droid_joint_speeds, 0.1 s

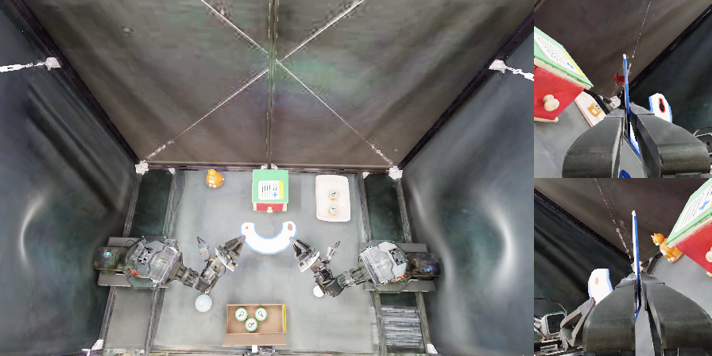R joints 22 24 50 71 -97 36, 68 -89 164, 77 60 20, 50 -38 -78, 1. L joints -21 28 50 -72 -100 -38, 70 94 163, 75 -61 24, -55 -38 75, 1. Camera -212 17 1258, 43 -1 -90, 1 -100 1

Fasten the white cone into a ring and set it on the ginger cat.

[-0.08, 0.08, 0.06, -0.29, -0.14, -1.05, 1.00, 0.11, 0.10, 0.11, 0.38, -0.18, 1.10, 1.00]
